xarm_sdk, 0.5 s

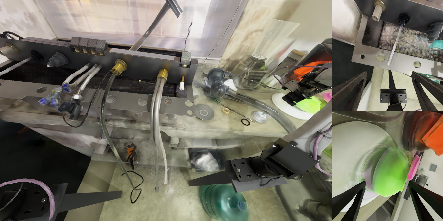R 305 -882 67, 10 -73 -68, 11 -67 74, 88. L 271 442 314, 45 -1 -89, 1 -100 2, 90. Camera -17 -15 463, 59 -13 -80, -13 -99 6
right.set_servo_cartesian([304.8, -881.9, 67.2, 132.6, 0.6, 8.4])
right.set_gripper_position(839)
left.set_servo_cartesian([270.9, 442.0, 313.5, 179.0, -26.7, 1.1])
left.set_gripper_position(850)

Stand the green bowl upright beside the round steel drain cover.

right.set_servo_cartesian([299.2, -886.2, 58.7, 133.2, 0.6, 8.2])
right.set_gripper_position(849)
left.set_servo_cartesian([270.9, 442.0, 313.6, 179.0, -26.7, 1.1])
